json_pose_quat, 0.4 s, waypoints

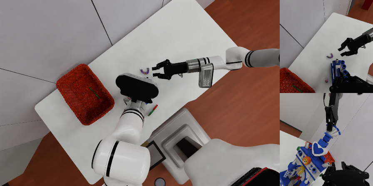R 460 -66 222, 52 84 -15, 72 -33 61, 23. L 423 34 300, 28 -40 -87, -83 -55 -1, 12. Camera 381 80 825, 8 -6 -100, -61 -79 0
{"right": {"position": [0.460, -0.066, 0.222], "rotation": [0.116, -0.504, -0.566, -0.643], "gripper": 0.023}, "left": {"position": [0.423, 0.034, 0.300], "rotation": [0.115, 0.852, -0.458, 0.227], "gripper": 0.012}}

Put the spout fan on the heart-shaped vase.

{"right": {"position": [0.461, -0.067, 0.222], "rotation": [0.116, -0.504, -0.566, -0.642], "gripper": 0.024}, "left": {"position": [0.422, 0.032, 0.291], "rotation": [0.115, 0.851, -0.461, 0.225], "gripper": 0.000}}
